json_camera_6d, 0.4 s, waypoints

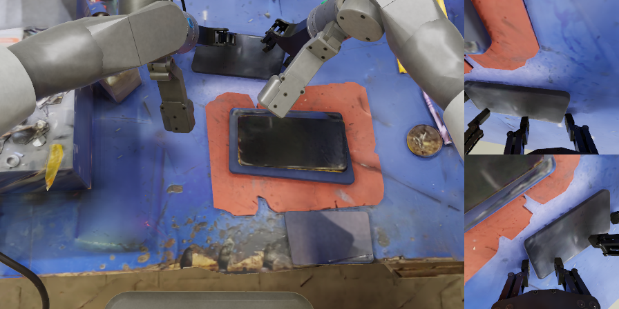R 73 -156 934, -36 8 93, -81 -53 -26, 34. L -34 -178 934, 26 -13 96, -96 -7 26, 50. Camera 875, 3 -27 -96
{"right": {"position": [0.073, -0.156, 0.934], "rotation": [-0.473, 0.843, -0.257, -0.806, -0.531, -0.260], "gripper": 0.034}, "left": {"position": [-0.034, -0.178, 0.934], "rotation": [-0.036, 0.990, 0.139, -0.964, -0.071, 0.255], "gripper": 0.050}}

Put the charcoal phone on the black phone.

{"right": {"position": [0.063, -0.160, 0.922], "rotation": [-0.464, 0.847, -0.259, -0.802, -0.525, -0.283], "gripper": 0.034}, "left": {"position": [-0.021, -0.174, 0.924], "rotation": [-0.040, 0.990, 0.138, -0.957, -0.078, 0.279], "gripper": 0.050}}
